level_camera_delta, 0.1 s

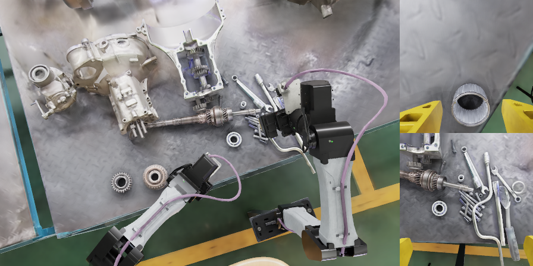R 220 869 238, -17 88 44, 93 0 36, 94. L -7 1154 86, 16 97 17, 74 0 -67, 50. Camera 1187, 0 98 21, 100 0 0

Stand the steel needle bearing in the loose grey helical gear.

L496507497500498501499
